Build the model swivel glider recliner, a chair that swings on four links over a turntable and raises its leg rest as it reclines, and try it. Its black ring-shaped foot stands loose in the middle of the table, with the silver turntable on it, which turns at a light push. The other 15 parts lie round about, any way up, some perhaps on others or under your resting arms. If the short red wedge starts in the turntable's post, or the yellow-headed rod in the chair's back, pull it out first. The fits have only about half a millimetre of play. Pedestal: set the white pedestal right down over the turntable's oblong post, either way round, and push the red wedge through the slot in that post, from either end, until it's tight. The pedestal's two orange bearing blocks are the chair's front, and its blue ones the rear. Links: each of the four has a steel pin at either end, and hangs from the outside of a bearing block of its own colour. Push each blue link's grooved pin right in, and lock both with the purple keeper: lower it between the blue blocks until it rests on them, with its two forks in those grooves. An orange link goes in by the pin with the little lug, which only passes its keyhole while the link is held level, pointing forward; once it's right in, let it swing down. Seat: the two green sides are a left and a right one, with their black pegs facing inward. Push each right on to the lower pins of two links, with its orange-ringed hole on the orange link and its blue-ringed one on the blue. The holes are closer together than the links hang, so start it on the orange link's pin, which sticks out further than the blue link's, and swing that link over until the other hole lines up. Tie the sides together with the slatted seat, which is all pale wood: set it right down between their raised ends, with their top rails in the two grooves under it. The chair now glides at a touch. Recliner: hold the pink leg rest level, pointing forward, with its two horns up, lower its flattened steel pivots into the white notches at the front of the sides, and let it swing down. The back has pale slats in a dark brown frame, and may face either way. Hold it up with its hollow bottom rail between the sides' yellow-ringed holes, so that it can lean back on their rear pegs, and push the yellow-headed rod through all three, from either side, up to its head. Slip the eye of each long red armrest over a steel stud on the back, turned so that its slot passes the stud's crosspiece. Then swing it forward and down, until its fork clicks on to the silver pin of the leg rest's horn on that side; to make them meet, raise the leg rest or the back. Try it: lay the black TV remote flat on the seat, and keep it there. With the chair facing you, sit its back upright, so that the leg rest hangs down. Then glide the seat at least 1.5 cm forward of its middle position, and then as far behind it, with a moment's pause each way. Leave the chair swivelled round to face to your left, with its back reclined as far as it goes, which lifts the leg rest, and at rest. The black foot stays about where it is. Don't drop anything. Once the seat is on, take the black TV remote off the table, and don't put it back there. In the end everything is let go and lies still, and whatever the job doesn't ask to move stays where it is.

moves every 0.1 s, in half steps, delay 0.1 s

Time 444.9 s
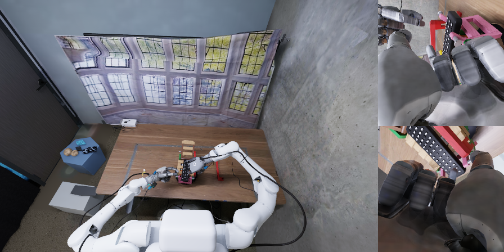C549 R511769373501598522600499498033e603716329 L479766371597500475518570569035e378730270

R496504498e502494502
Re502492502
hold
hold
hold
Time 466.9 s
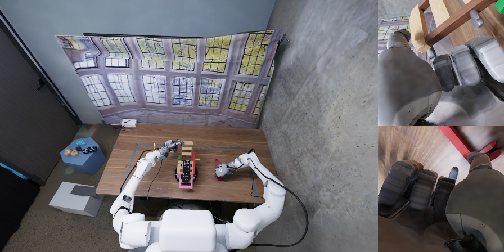C549 R562813389501595533600499499025e611714321 L487763434600501500499570572038e405751310

R498520514530498502500
R500516504518498500500
R500516500506498501500
R501514506504500500500
R501516508
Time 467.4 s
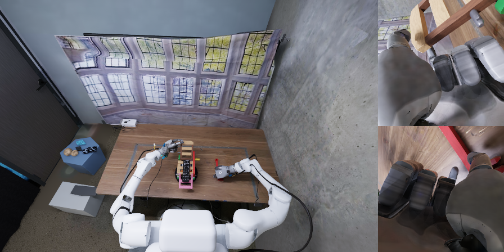C549 R562816392500587548600500501025e615716314 L487763434600501500499570572038e405751310

R500516504502500500500
R500514504
R500514502
R500516502
R500514502
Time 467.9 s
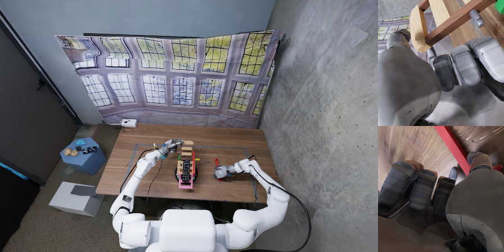C549 R562819394500587550600500501025e614717315 L487763434600501500499570572038e405751310

R500510498
R500504498
R500502496500500500476
R500502496500500500476
R500502496500500500490
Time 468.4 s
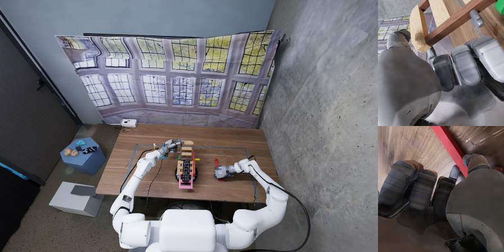C549 R562820395500587550600500501012e614718315 L487763434600501500499570572038e405751310

R502502498500500500490
R502502498500500500490
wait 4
R500486498
R500472498
R500444504
R497422510
